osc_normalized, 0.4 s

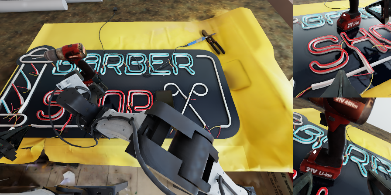R 395 252 125, 93 29 -22, 35 -88 32, 80. L 213 451 94, 87 -34 -35, -36 -93 1, 0. Camera 72 13 558, 50 1 -87, 0 -100 -1

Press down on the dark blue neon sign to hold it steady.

[-0.002, 0.005, 0.003, -0.002, 0.004, 0.002, -0.64, 0.000, 0.000, 0.000, 0.000, 0.000, 0.000, 1.00]
